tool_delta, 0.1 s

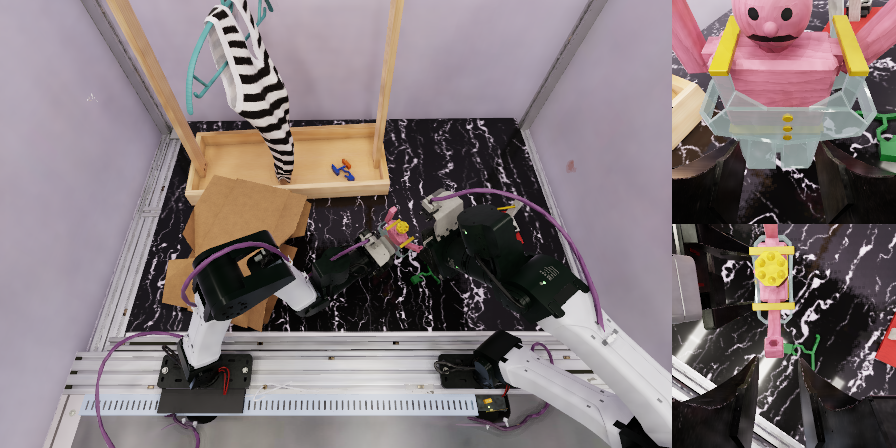R 174 650 316, -43 64 64, 81 -4 58, 32. L 113 763 400, 79 3 61, 58 26 -77, 54. Camera 853, -1 86 51, 100 2 0

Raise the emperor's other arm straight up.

R502502519500503497501 L500500500500500500460
